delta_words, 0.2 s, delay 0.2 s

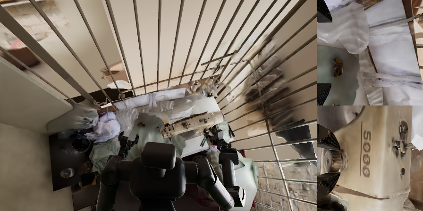R 449 1335 266, -26 67 70, 95 3 32, 45. L -214 1274 234, 14 57 81, 98 1 -18, 105. Camera 1454, 1 94 35, 100 -1 0

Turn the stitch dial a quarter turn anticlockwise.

R left 2 near 2 tipaway 6 tipright 18 close 3
